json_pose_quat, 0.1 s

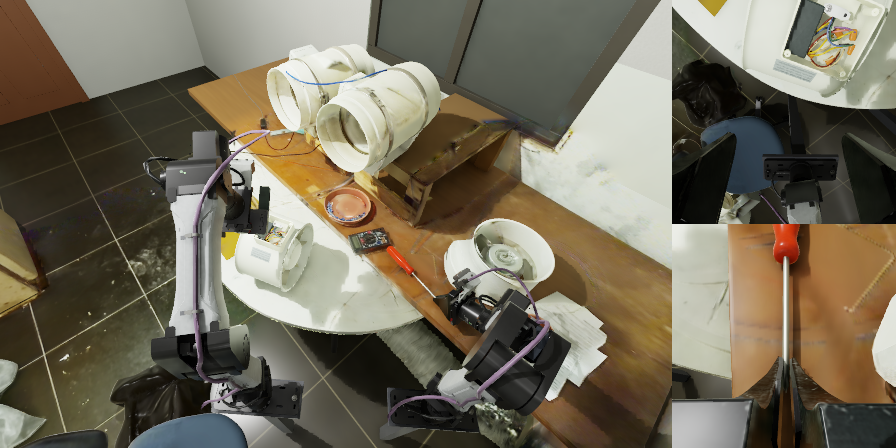R 271 -254 18, 72 58 -37, 62 -79 -2, 5. L 274 254 281, 46 0 -89, 2 -100 2, 87. Camera -120 34 827, 62 2 -78, 6 -100 2
{"right": {"position": [0.271, -0.254, 0.018], "rotation": [0.192, -0.785, -0.264, -0.526], "gripper": 0.005}, "left": {"position": [0.274, 0.254, 0.281], "rotation": [0.005, 0.972, 0.012, 0.235], "gripper": 0.087}}

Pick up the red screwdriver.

{"right": {"position": [0.269, -0.254, 0.022], "rotation": [0.195, -0.788, -0.261, -0.522], "gripper": 0.000}}
